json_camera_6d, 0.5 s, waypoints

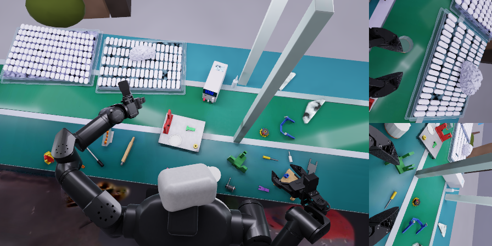R 460 211 1145, -26 -51 82, 95 -29 12, 92. L -270 -126 1347, -6 -24 97, 96 -29 -2, 47. Camera 1389, 0 -34 -94
{"right": {"position": [0.460, 0.211, 1.145], "rotation": [-0.178, -0.809, -0.560, 0.950, -0.290, 0.117], "gripper": 0.092}, "left": {"position": [-0.270, -0.126, 1.347], "rotation": [-0.282, -0.927, -0.249, 0.958, -0.287, -0.015], "gripper": 0.047}}

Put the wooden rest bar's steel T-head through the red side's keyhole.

{"right": {"position": [0.460, 0.211, 1.145], "rotation": [-0.178, -0.809, -0.560, 0.950, -0.290, 0.117], "gripper": 0.092}, "left": {"position": [-0.338, 0.131, 1.357], "rotation": [0.289, -0.957, 0.030, 0.955, 0.286, -0.078], "gripper": 0.047}}
